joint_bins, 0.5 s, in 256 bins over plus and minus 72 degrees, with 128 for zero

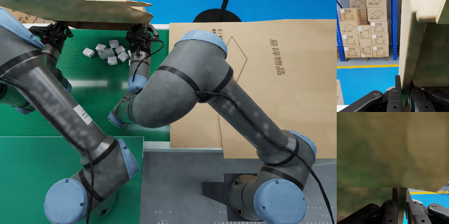R joints -32 -150 -89 64 31 -6, 678 114 230, 100 -3 4, -3 -100 0, 9. L joints -49 -146 -105 65 47 3, 723 488 183, 100 -4 -9, -4 -100 0, 9. Camera 55 12 833, 34 0 -94, 0 -100 0

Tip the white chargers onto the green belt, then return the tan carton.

123 150 108 94 136 152 0 123 146 112 104 137 138 1
